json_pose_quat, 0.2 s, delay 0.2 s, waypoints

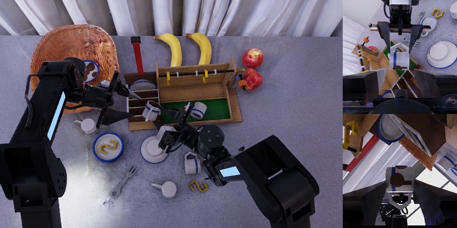R 452 22 124, 67 74 -9, -59 46 -66, 44. L 471 91 151, -8 -86 -50, -60 44 -66, 54. Camera 156 18 804, 40 -5 -92, -9 -100 1
{"right": {"position": [0.452, 0.022, 0.124], "rotation": [0.675, -0.518, 0.524, 0.035], "gripper": 0.044}, "left": {"position": [0.471, 0.091, 0.151], "rotation": [0.191, 0.258, -0.827, 0.461], "gripper": 0.054}}

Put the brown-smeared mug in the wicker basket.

{"right": {"position": [0.452, 0.022, 0.123], "rotation": [0.673, -0.519, 0.525, 0.035], "gripper": 0.000}, "left": {"position": [0.469, 0.065, 0.137], "rotation": [0.191, 0.255, -0.829, 0.461]}}
